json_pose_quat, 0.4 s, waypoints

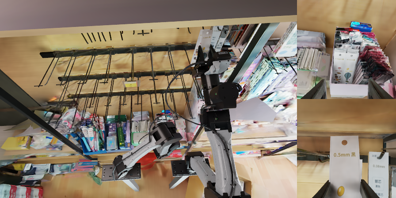R 274 -181 1069, 88 5 46, 3 -100 6, 33. L 262 -73 365, 88 -3 -47, 4 -99 15, 46. Camera -159 31 1420, 56 -1 -83, -6 -100 -2
{"right": {"position": [0.274, -0.181, 1.069], "rotation": [0.001, 0.517, 0.032, 0.856], "gripper": 0.033}, "left": {"position": [0.262, -0.073, 0.365], "rotation": [0.052, 0.855, 0.055, 0.512], "gripper": 0.046}}

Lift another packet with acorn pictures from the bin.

{"right": {"position": [0.279, -0.189, 1.069], "rotation": [-0.006, 0.517, 0.005, 0.856], "gripper": 0.028}, "left": {"position": [0.268, -0.070, 0.312], "rotation": [-0.001, 0.856, 0.033, 0.515], "gripper": 0.045}}
